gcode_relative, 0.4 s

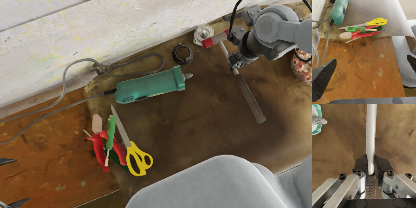R 340 -317 117, 1 12 -99, 5 -99 -12, 13. L 266 321 191, 0 -78 -63, -100 0 0, 100. Camera 96 29 1292, 19 -8 -98, -39 -92 0

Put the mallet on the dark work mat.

T1 G91 G1 X6.8 Y-50.9 Z-17.2 A1.2 B0.7 C-0.7 S0.0
